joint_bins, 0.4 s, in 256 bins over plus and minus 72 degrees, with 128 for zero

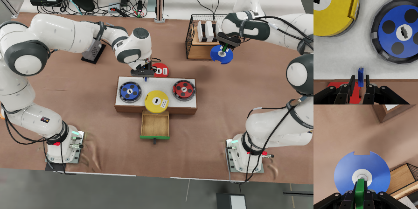R joints -11 2 25 -123 -1 124 -139, 522 -391 231, 0 0 -100, 42 91 0, 14. L joints -18 17 -36 -120 16 134 117, 360 72 144, 0 0 -100, -1 100 0, 26. Camera -248 -16 1116, 40 1 -92, 5 -100 1

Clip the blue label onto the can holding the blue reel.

128 128 128 128 128 128 128 0 128 130 128 128 130 129 127 74
